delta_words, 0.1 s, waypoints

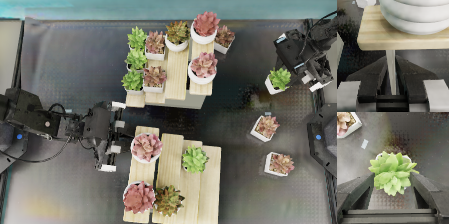R 312 706 315, -28 95 -17, -45 3 89, 43. L -42 690 136, 92 39 -9, -10 0 -99, 7. Camera 811, 2 96 29, 100 -2 0

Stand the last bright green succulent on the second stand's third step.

R left 2 up 9 away 6 tipaway 1 tipleft 1 close 43 L down 1 tipaway 0 close 7
